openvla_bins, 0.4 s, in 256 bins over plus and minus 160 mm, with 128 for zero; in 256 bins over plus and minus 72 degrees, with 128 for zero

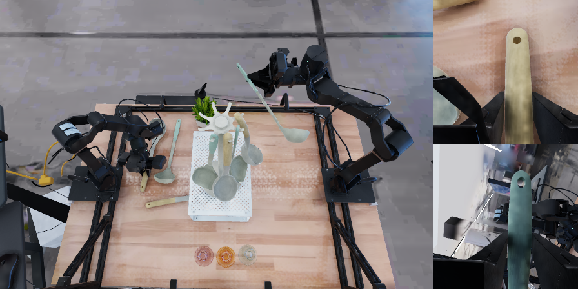R 105 -206 809, -100 5 -4, -3 23 97, 19. L -292 122 1066, 4 84 54, -98 -8 20, 21. Camera 1034, -1 -42 -91

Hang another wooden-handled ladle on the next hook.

114 153 47 167 87 105 11 128 128 128 128 128 128 11
